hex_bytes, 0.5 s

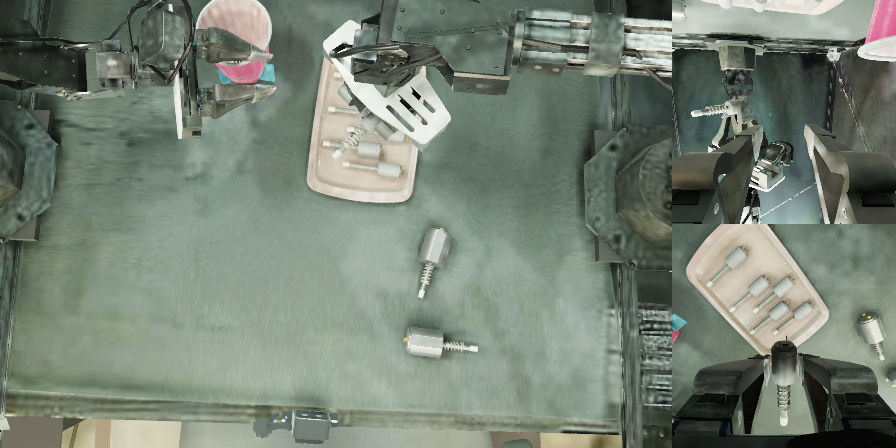R 48 751 266, -1 100 -1, 69 0 -73, 21. L -82 752 325, 97 22 10, -10 1 99, 34. Camera 930, 0 98 19, 100 0 0

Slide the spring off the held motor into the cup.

7FA7FC8018027FFCB5D457C067F89E8F078382F547
